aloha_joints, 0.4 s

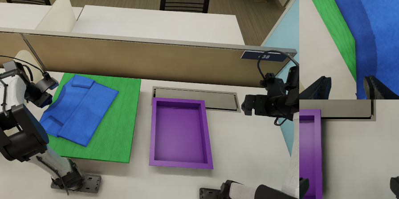R joints -13 77 98 -84 -7 -13, 275 -352 315, 46 1 -89, 2 -100 0, 81. L joints 37 97 81 -58 8 65, 309 516 153, 30 5 -95, -45 -87 -19, 32. Camera -92 12 858, 55 3 -84, 10 -99 3
[0.649, 1.686, 1.415, -1.009, 0.143, 1.129, 0.39, -0.229, 1.345, 1.703, -1.459, -0.114, -0.219, 1.00]

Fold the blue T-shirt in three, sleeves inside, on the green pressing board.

[0.633, 1.666, 1.355, -0.971, 0.130, 1.073, 0.40, -0.229, 1.345, 1.703, -1.459, -0.114, -0.219, 1.00]
